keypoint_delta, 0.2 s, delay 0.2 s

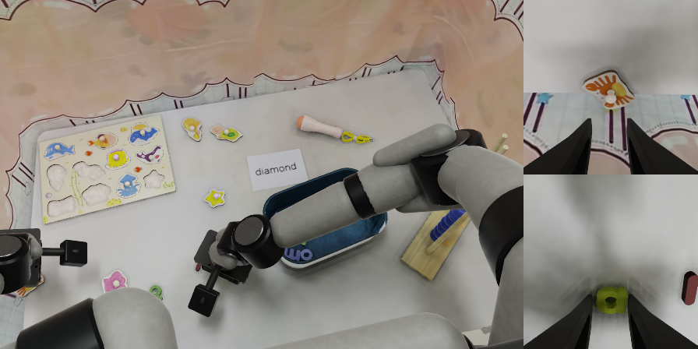R -64 859 242, 0 100 0, -92 0 40, 29. L -444 814 222, -34 94 -6, 19 0 -98, 28. Camera 871, 0 88 47, 100 0 0

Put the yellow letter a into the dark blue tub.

R499496499491500505511500495 L500500500501500496499500504
